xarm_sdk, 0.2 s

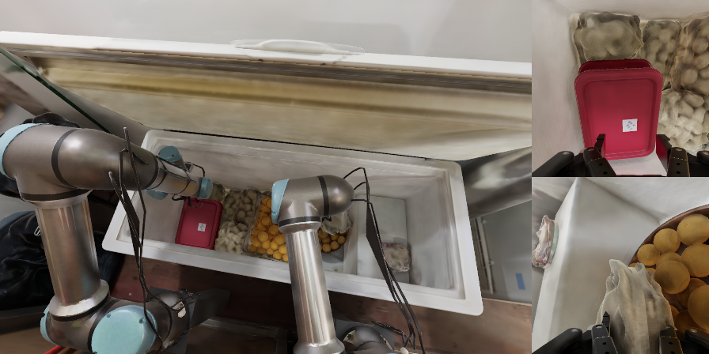R 469 -235 219, -22 -80 -56, -9 59 -80, 43. L 441 420 400, -28 0 -96, -3 -100 1, 60. Camera 182 -47 1456, 36 12 -92, 15 -99 -7
right.set_servo_cartesian([468.5, -234.6, 219.0, -125.2, -11.5, 172.5])
right.set_gripper_position(421)
left.set_servo_cartesian([441.3, 420.2, 400.3, 179.7, 16.3, -1.6])
left.set_gripper_position(582)

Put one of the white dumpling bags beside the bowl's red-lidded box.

right.set_servo_cartesian([467.5, -234.6, 207.8, -125.3, -11.3, 172.2])
right.set_gripper_position(135)
left.set_servo_cartesian([441.3, 420.1, 400.3, 179.7, 16.2, -1.5])
left.set_gripper_position(583)
